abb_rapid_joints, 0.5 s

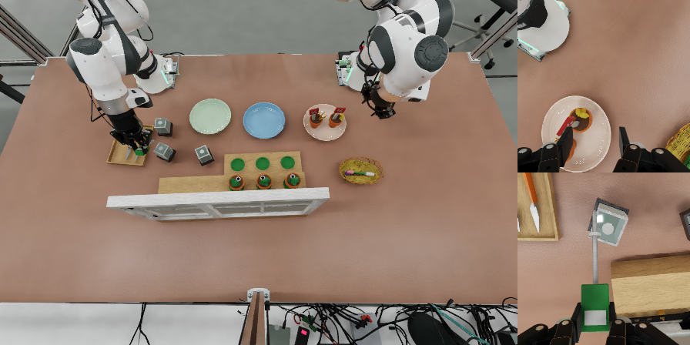R joints 35 -16 -23 -153 -32 156 -137, 477 -418 212, 37 -3 -93, 6 100 -1, 30. L joints 64 -64 -69 -137 -44 83 -96, 328 420 242, -29 11 -95, 83 53 -19, 54. Camera 823 26 935, -33 -2 -94, 0 100 -2
T_ROB_R: MoveAbsJ [35.0,-15.5,-22.9,-152.8,-32.0,156.5,-136.8], vmax, fine, tool0;
T_ROB_R: g_MoveTo 30.2;
T_ROB_L: MoveAbsJ [64.2,-64.0,-68.9,-137.0,-43.8,82.9,-96.5], vmax, fine, tool0;
T_ROB_L: g_MoveTo 53.9;

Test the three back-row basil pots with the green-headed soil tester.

T_ROB_R: MoveAbsJ [39.4,-18.0,-35.2,-152.4,-19.2,147.0,-156.7], vmax, fine, tool0;
T_ROB_R: g_MoveTo 17.6;
T_ROB_L: g_MoveTo 54.1;
